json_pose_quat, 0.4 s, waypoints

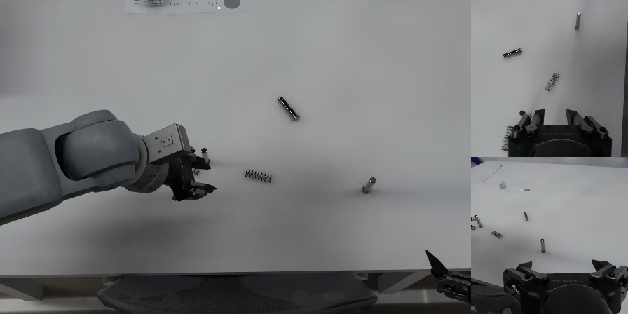R 293 -341 169, 76 21 -61, 27 -96 1, 102. L 429 43 102, 20 -45 -87, -97 -24 -9, 38. Camera 100 6 1011, 37 -1 -93, -2 -100 0
{"right": {"position": [0.293, -0.341, 0.169], "rotation": [0.055, -0.890, -0.124, -0.436], "gripper": 0.102}, "left": {"position": [0.429, 0.043, 0.102], "rotation": [0.120, 0.756, -0.603, 0.225], "gripper": 0.038}}

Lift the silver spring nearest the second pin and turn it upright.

{"right": {"position": [0.293, -0.341, 0.168]}, "left": {"position": [0.451, 0.005, 0.076], "rotation": [0.124, 0.708, -0.674, 0.168], "gripper": 0.037}}
